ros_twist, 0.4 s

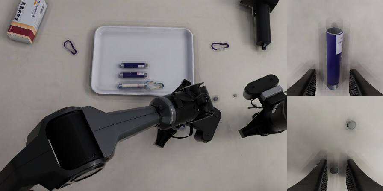R 218 -287 13, 12 6 -99, 41 -91 0, 20. L 229 -54 15, 13 18 -98, -91 41 -5, 34. Camera -6 11 856, 33 -1 -94, 1 -100 1

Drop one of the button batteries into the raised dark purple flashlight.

right_twist: {linear: {x: -0.001, y: 0.000, z: 0.000}, angular: {x: 0.00, y: 0.00, z: 0.00}}
right_gripper: {position: 0.020}
left_twist: {linear: {x: -0.005, y: -0.011, z: 0.000}, angular: {x: 0.00, y: 0.00, z: 0.00}}
left_gripper: {position: 0.034}
